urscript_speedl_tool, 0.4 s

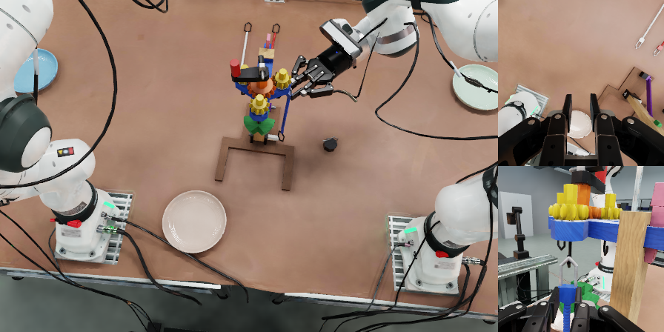R 120 797 545, -79 12 -60, -60 -1 80, 21. L -226 628 703, -10 99 4, 94 8 33, 24. Camera 1153, 1 92 39, 100 -1 0

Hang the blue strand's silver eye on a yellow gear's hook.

speedl(in_tool([0.012, -0.004, 0.009, -0.02, -0.14, 0.02]), a=5) # right
rq_move(255) # right
speedl(in_tool([0.000, 0.000, 0.000, 0.00, 0.00, 0.00]), a=5) # left
rq_move(188) # left
